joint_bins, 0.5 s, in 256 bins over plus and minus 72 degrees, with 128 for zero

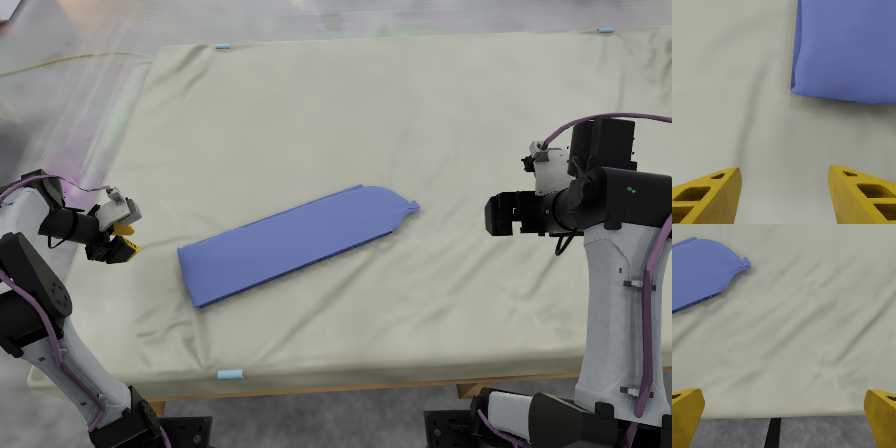R joints -12 76 98 -82 -6 -11, 275 -353 317, 50 -1 -87, 1 -100 1, 94. L joints 27 116 93 -67 33 87, 382 404 106, 25 -48 -84, -87 -48 2, 51. Camera -96 -43 871, 55 0 -83, -2 -100 -1

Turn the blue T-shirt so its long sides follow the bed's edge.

128 128 128 128 128 128 255 101 156 170 108 131 108 87
